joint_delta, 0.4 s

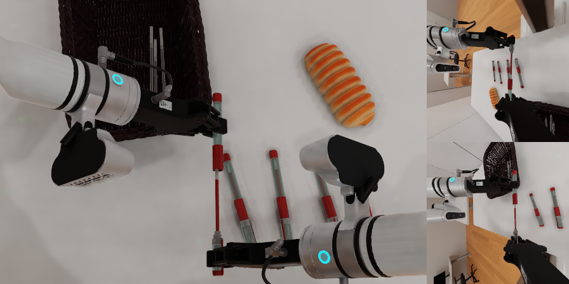R joints 31 79 -140 -109 83 39 47, 213 1 138, -1 71 -70, 2 -70 -71, 13. L joints -52 -90 -53 -58 67 -59 166, 380 12 138, 2 -72 -70, -4 70 -72, 12. Camera 150 -2 848, 28 2 -96, 2 -100 -1

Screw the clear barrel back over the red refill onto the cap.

R500500500500500500500487 L509508505477506508488488
